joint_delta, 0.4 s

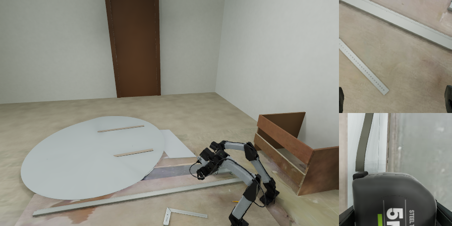R joints 10 133 115 -61 -14 -54, 481 -100 111, 14 28 -95, 91 -41 1, 64. L joints 13 77 96 -83 7 12, 277 272 353, 44 -2 -90, -1 -100 2, 98. Camera -350 1040 1242, 73 -55 -40, -60 -80 0

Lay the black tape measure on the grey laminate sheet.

R459634640521510571489
